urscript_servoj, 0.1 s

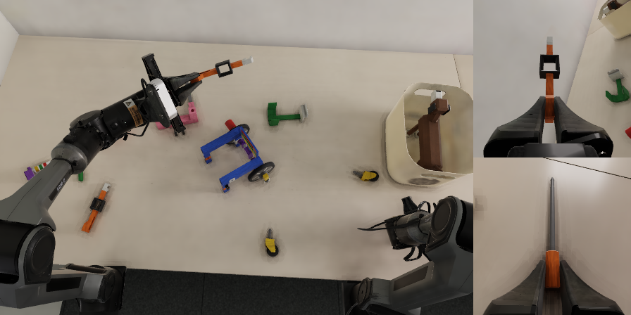R joints -17 103 -12 60 -40 -6, 176 -477 12, 19 -65 -74, -96 -30 1, 13. L joints -8 89 -51 69 -47 -3, 398 108 289, 66 -74 -15, -56 -35 -75, 9. Camera -3 0 878, 37 2 -93, 6 -100 0
servoj([-0.2914, 1.7945, -0.2020, 1.0509, -0.6938, -0.1040]) # right
rq_move(219) # right
servoj([-0.1446, 1.5608, -0.8960, 1.2042, -0.8225, -0.0540]) # left
rq_move(232) # left

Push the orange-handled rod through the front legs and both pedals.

servoj([-0.2941, 1.7551, -0.2023, 1.0927, -0.6747, -0.1605]) # right
rq_move(255) # right
servoj([-0.1573, 1.5319, -0.8427, 1.2291, -0.7972, -0.1384]) # left
rq_move(255) # left
